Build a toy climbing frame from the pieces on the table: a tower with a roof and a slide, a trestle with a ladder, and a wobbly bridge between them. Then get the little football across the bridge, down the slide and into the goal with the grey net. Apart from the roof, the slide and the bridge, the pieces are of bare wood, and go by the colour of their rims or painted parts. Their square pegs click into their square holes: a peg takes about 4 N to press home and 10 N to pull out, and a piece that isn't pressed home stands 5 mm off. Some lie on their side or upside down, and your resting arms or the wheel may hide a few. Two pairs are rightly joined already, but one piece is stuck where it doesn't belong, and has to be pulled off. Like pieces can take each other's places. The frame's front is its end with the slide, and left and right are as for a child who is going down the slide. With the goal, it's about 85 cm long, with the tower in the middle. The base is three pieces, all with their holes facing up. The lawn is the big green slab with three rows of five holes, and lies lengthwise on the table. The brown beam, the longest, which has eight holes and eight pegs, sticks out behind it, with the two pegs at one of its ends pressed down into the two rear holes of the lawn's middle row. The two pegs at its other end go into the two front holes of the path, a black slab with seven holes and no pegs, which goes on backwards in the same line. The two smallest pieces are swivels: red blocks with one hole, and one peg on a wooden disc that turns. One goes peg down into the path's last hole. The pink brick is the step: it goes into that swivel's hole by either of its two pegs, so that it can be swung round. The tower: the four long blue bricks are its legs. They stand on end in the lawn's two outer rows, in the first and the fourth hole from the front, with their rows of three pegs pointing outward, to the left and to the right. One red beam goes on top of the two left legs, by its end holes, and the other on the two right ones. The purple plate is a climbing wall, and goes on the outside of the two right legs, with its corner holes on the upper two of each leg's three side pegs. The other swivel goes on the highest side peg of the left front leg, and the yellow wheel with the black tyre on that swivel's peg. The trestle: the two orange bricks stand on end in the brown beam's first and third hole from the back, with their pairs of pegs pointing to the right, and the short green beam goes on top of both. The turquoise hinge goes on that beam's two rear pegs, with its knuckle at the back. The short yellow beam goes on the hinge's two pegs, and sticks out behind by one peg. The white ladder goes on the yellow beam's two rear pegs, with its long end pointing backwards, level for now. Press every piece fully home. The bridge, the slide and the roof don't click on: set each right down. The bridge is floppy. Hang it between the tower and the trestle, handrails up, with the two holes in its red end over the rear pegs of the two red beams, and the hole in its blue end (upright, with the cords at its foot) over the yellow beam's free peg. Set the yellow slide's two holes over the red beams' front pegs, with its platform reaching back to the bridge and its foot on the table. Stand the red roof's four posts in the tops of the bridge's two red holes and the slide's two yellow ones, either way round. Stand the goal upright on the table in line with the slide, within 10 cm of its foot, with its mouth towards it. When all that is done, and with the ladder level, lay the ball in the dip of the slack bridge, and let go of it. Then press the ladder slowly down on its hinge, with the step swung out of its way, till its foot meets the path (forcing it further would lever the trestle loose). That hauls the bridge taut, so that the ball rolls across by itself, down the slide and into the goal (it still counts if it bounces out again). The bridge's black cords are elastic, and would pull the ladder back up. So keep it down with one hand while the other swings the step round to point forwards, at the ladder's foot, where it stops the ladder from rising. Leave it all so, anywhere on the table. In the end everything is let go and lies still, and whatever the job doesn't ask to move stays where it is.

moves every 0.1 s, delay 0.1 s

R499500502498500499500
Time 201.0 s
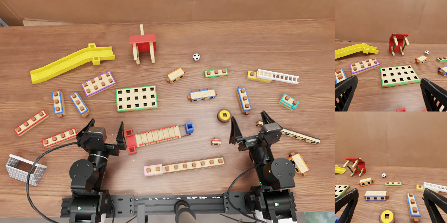C570 R560668310481501598598504519090 L451676307512515598599497488091

R498499504497500498500
R497497509493500496500
R496489512491499494500
R496484513487499489500
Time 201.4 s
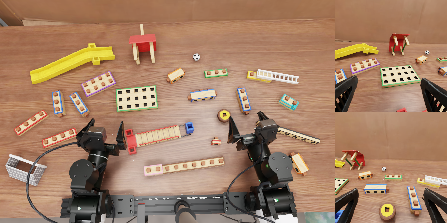C570 R559674312481513597598504519090 L451676307512515598599497488091

R495482513484498486500
R494487510478495481500
R495490508475493477500
R494490508475490476500
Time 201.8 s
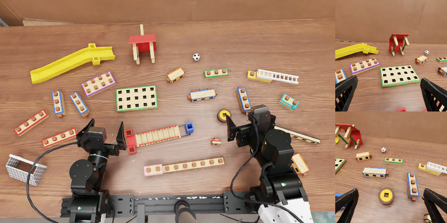C570 R557677313482552584597494524090 L451676307512515598599497488091

R494490511476488476500
R494493514478487477500
R493495517479486478500
R493500518479484479500
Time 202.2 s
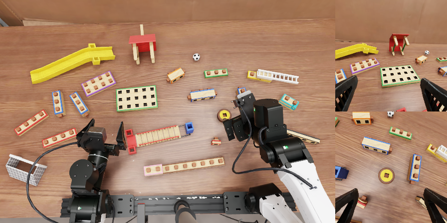C570 R555682314489584554590484542090 L451676307512515598599497488091

R493499520479483480500
R493503520478482481500
R492506521478481482500
R492510521478481484500
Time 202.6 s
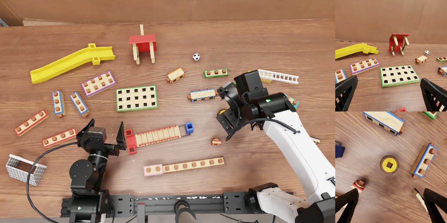C570 R554686316500597525579485559090 L451676307512515598599497488091

R491512520477481485500
R492516519479483487500
R492520518481485488500
R495521514487488492500
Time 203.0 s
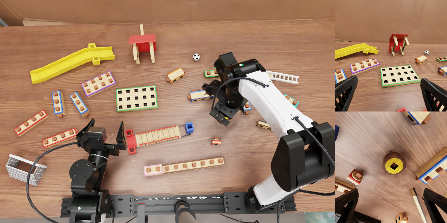C570 R552693320514599493566496575090 L451676307512515598599497488091

R497522512493491495500
R499514509498494497500
R500509509501496499500
R499503509502497499500
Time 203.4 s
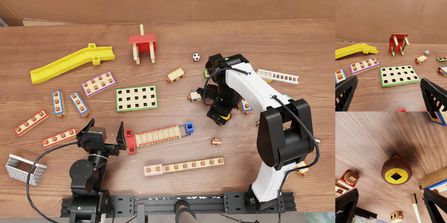C570 R552701321520596482561502579090 L451676307512515598599497488091

R499501506502497499500
R500501505
R499500504
R499500504
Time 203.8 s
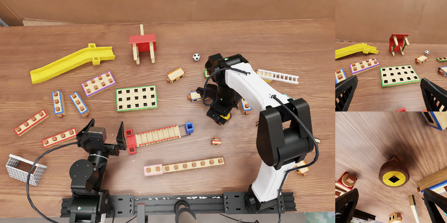C570 R552701322521596484560501580090 L451676307512515598599497488091

R499500504
R499500504
R498500503
R498500502
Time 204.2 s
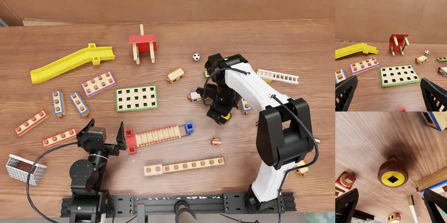C570 R552701322521596484559500580090 L451676307512515598599497488091

R498499502
R499499502
R500499502
R500499502
R499499502
R500499502
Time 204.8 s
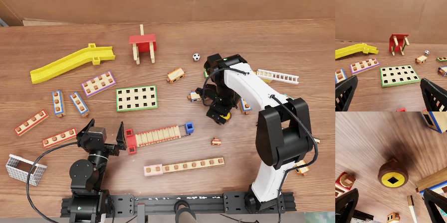C570 R552701322522596485559500581090 L451676307512515598599497488091

hold
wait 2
R500503500500501501500
R501505500
R502512499499502501500
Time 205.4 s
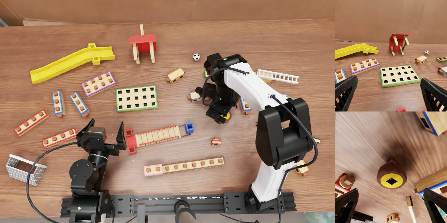C570 R552702323521597486559499581090 L451676307512515598599497488091

R504517496
R505523492497502500500
R506526487496502500500
R507523486495502499500
